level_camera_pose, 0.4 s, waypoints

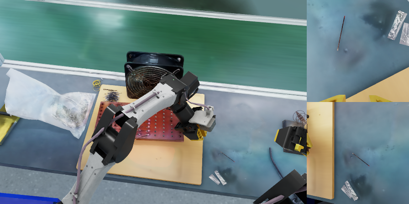R 390 742 346, -39 76 52, 85 52 -12, 94. L 166 880 439, 59 68 -44, -55 -5 -83, 15. Camera 968, 0 84 55, 100 0 0
R598686337461576552585552488094 L541720360559568456445495417015

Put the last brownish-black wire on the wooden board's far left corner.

R598686337461576552585552489094 L556729356559565452437499422014
